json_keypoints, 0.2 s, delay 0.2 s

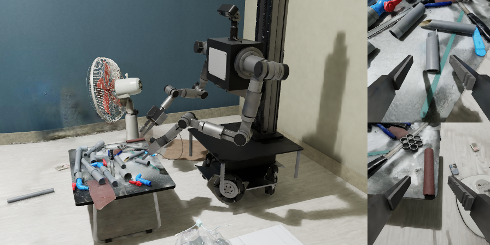R 521 -295 58, 70 7 -71, 10 -99 0, 56. L 578 46 59, 46 -53 -71, -75 -66 1, 56. Base. Camera 948 1659 845, -31 -89 -34, -94 33 0
{"right": {"points": [437.0, -303.9, 143.0, 517.4, -257.3, 58.1, 525.1, -333.0, 58.0]}, "left": {"points": [522.7, 109.3, 144.4, 549.5, 20.7, 59.2, 606.2, 70.8, 58.4]}, "base": [0.0, 0.0, 0.000]}

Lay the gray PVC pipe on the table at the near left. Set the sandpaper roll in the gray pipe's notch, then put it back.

{"right": {"points": [445.3, -303.6, 124.6, 526.2, -261.8, 39.2, 533.0, -329.5, 39.7]}, "left": {"points": [528.6, 97.0, 125.1, 558.8, 11.1, 39.8, 609.4, 57.0, 38.9]}}
